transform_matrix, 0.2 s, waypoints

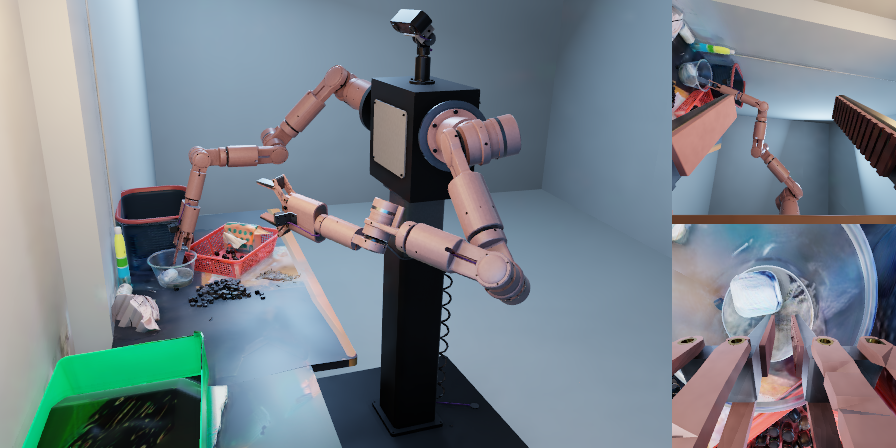R 646 -355 63, 30 5 -95, 17 -99 0, 15. L 472 175 414, 50 -86 8, 8 14 99, 80. Base. Camera 729 1534 852, -29 -89 -34, -95 31 0
right matrix: 0.940 0.168 0.296 0.646 0.160 -0.986 0.052 -0.355 0.301 -0.002 -0.954 0.063; gripper: 0.015
left matrix: 0.862 0.080 0.500 0.472 0.487 0.142 -0.862 0.175 -0.139 0.987 0.083 0.414; gripper: 0.080
base: 0.000 0.000 0.000

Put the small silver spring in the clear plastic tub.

right matrix: 0.938 0.171 0.303 0.649 0.163 -0.985 0.053 -0.354 0.307 0.000 -0.952 0.059; gripper: 0.031
left gripper: 0.081
